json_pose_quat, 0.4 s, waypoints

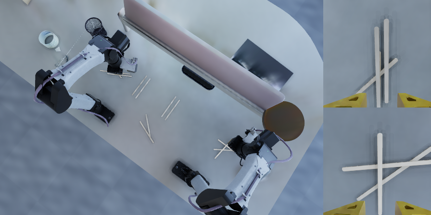R 256 -378 100, 1 0 -100, -13 -99 -1, 21. L 244 308 106, 1 0 -100, -88 -47 -1, 22. Camera 124 -43 964, 9 7 -99, 58 -81 -1
{"right": {"position": [0.256, -0.378, 0.100], "rotation": [0.002, -0.998, 0.066, -0.006], "gripper": 0.021}, "left": {"position": [0.244, 0.308, 0.106], "rotation": [0.001, -0.858, 0.513, -0.007], "gripper": 0.022}}

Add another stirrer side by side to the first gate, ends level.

{"right": {"position": [0.260, -0.380, 0.042], "rotation": [0.003, -0.998, 0.066, 0.007], "gripper": 0.022}, "left": {"position": [0.255, 0.276, 0.047], "rotation": [-0.007, -0.865, 0.503, 0.008]}}
